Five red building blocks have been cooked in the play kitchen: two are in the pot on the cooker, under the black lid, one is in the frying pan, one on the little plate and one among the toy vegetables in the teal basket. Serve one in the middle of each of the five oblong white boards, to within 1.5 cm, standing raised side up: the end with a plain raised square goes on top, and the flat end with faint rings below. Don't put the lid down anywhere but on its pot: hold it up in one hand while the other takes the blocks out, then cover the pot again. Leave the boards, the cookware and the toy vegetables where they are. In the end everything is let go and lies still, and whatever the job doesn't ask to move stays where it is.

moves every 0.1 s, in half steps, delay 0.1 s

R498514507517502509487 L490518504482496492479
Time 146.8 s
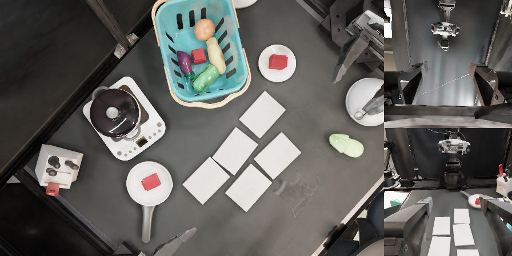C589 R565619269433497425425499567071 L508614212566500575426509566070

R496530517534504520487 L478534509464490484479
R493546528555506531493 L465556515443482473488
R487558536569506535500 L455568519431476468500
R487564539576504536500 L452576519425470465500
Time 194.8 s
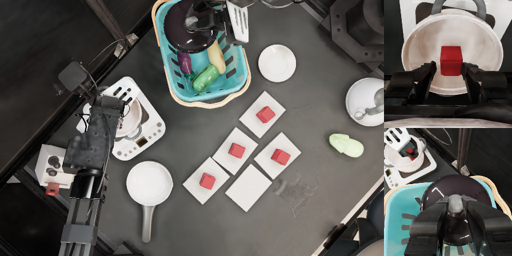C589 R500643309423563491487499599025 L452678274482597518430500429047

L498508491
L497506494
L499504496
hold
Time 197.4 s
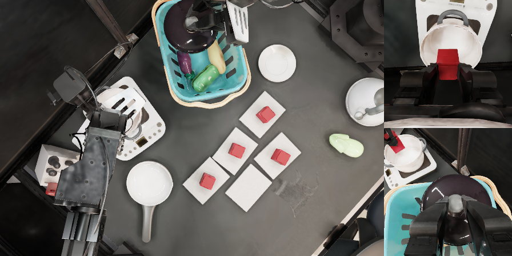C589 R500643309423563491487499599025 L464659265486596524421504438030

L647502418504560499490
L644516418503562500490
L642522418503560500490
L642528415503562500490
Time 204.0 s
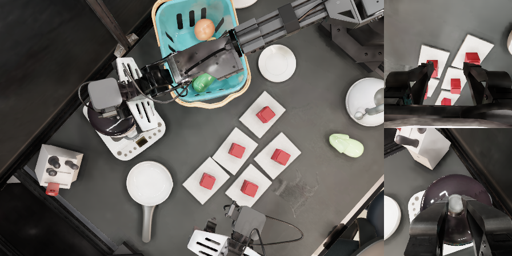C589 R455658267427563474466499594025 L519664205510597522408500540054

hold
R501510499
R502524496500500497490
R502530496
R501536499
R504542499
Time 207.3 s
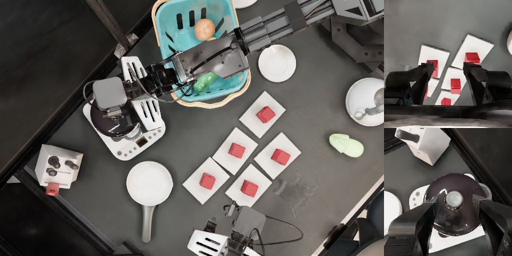C589 R460656268427564475466499594054 L519664205510597522408500540054

R569448526
R558458520
R542464516
R522474510
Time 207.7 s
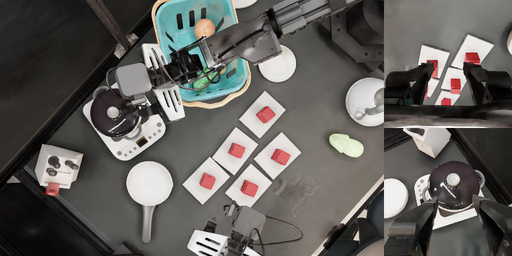C589 R470651272428564474466499594054 L519664205510597522408500540054

R508480503
R503484503
R501484501
R500482503
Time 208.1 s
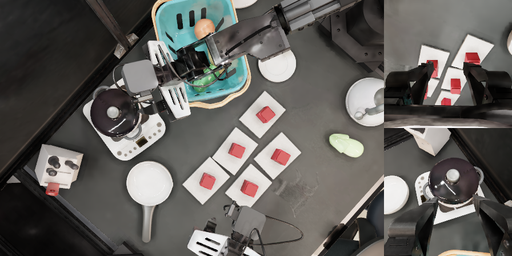C589 R472651272428564474466499594054 L519664205510597522408500540054

R499482501
R500486500
R500492500
hold
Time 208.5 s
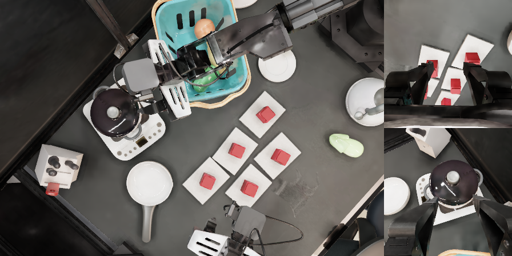C589 R472649272427563474465499594054 L519664205510597522408500540054

hold
hold
hold
hold
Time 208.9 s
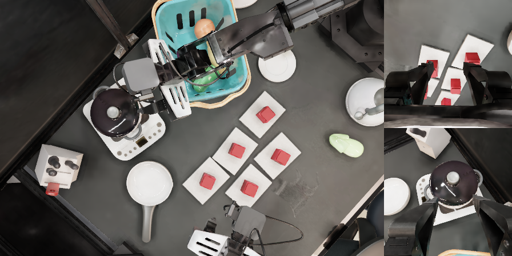C589 R472649272427563474465499594054 L519664205510597522408500540054

hold
hold
hold
hold
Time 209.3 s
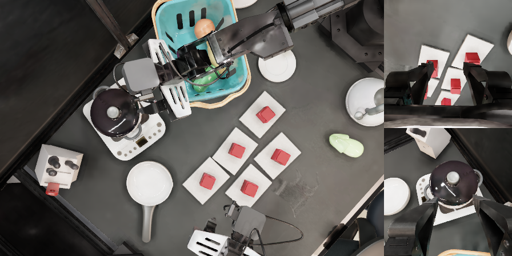C589 R472649272427563474465499594054 L519664205510597522408500540054

hold
hold
hold
hold
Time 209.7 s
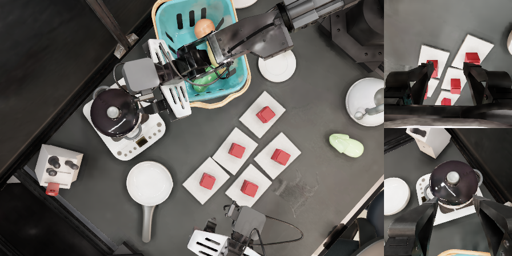C589 R472649272427563474465499594054 L519664205510597522408500540054

done
